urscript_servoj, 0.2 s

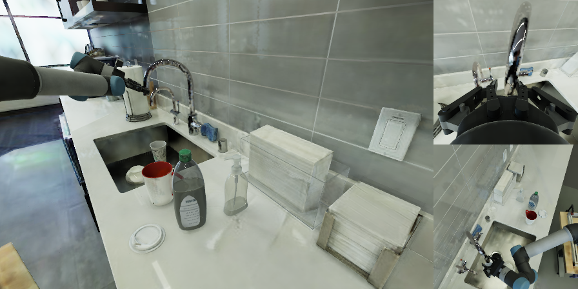R joints -154 -49 62 -147 -136 37, 787 331 245, 74 -44 -51, -51 -86 1, 44. Camera 163 -550 461, 72 53 -45, 59 -81 -2
servoj([-2.6941, -0.8506, 1.0893, -2.5675, -2.3660, 0.6455])
rq_move(124)

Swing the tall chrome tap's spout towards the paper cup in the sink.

servoj([-2.6577, -0.6695, 0.7432, -2.2706, -2.4749, 0.8215])
